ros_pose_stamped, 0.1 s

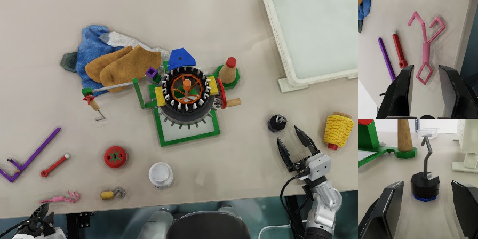R 276 -241 42, 91 42 0, 42 -91 1, 50. L 118 343 47, 72 -22 -65, -69 -16 -71, 26. Camera 90 39 927, 26 -1 -96, -4 -100 0
right_pose: {position: {x: 0.2757, y: -0.2408, z: 0.0421}, orientation: {x: -0.692, y: -0.153, z: -0.690, w: 0.149}}
right_gripper: {position: 0.0499}
left_pose: {position: {x: 0.1184, y: 0.3430, z: 0.0467}, orientation: {x: -0.662, y: 0.622, z: -0.375, w: 0.183}}
left_gripper: {position: 0.0263}

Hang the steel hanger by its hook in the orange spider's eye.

right_pose: {position: {x: 0.2758, y: -0.2410, z: 0.0424}, orientation: {x: -0.691, y: -0.153, z: -0.690, w: 0.149}}
right_gripper: {position: 0.0478}
left_pose: {position: {x: 0.1185, y: 0.3430, z: 0.0467}, orientation: {x: -0.662, y: 0.622, z: -0.375, w: 0.184}}
left_gripper: {position: 0.0273}
